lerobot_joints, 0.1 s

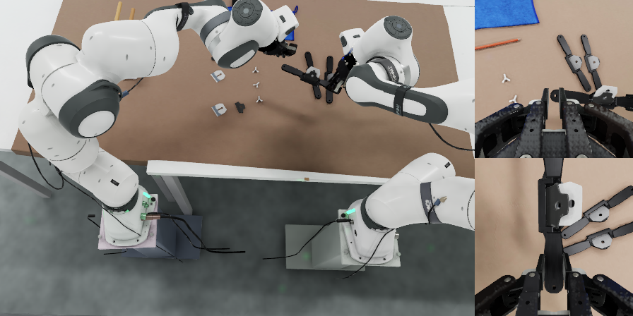R joints 39 -35 -18 -158 -6 139 -40, 370 -244 150, 17 20 -96, 92 -38 9, 24. L joints -34 0 -22 -123 11 152 -44, 433 -71 211, 38 -33 -87, -29 -93 22, 16. Camera -299 25 1114, 37 2 -93, 7 -100 1
{"right_j1.pos": 39.3, "right_j2.pos": -35.1, "right_j3.pos": -18.1, "right_j4.pos": -157.6, "right_j5.pos": -6.2, "right_j6.pos": 138.8, "right_j7.pos": -39.9, "right_grip.pos": 27, "left_j1.pos": -34.3, "left_j2.pos": -0.4, "left_j3.pos": -21.7, "left_j4.pos": -123.0, "left_j5.pos": 10.6, "left_j6.pos": 152.4, "left_j7.pos": -43.5, "left_grip.pos": 18}

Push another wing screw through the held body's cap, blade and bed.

{"right_j1.pos": 39.3, "right_j2.pos": -35.1, "right_j3.pos": -18.1, "right_j4.pos": -157.6, "right_j5.pos": -6.2, "right_j6.pos": 138.8, "right_j7.pos": -39.9, "right_grip.pos": 0, "left_j1.pos": -32.7, "left_j2.pos": -0.9, "left_j3.pos": -18.4, "left_j4.pos": -124.0, "left_j5.pos": -9.6, "left_j6.pos": 150.9, "left_j7.pos": -25.9, "left_grip.pos": 18}
